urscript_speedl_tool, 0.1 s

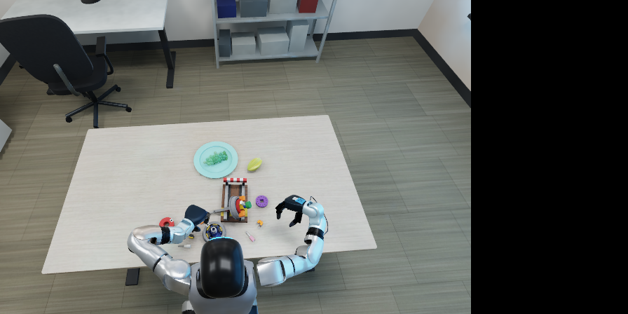R 198 1065 398, -48 57 -67, -81 1 59, 45, tips -56 55 113, -54 108 120, -62 49 36. L -160 1117 399, 5 100 -3, 65 -1 76, 28, tips 2 63 124, 2 99 130, 42 42 54. Camera 1215, -1 83 56, 100 1 0

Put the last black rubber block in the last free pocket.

speedl(in_tool([0.000, 0.000, 0.000, 0.00, 0.00, 0.00]), a=5) # right
rq_move(128) # right
set_thumb([0.000, 0.000, 0.000]) # right
set_index([0.000, 0.000, 0.000]) # right
set_middle([0.000, 0.000, 0.000]) # right
speedl(in_tool([0.042, -0.075, -0.040, 0.07, -0.03, 0.65]), a=5) # left
rq_move(161) # left
set_thumb([0.000, 0.000, 0.000]) # left
set_index([0.003, 0.009, 0.002]) # left
set_middle([0.000, 0.000, 0.000]) # left
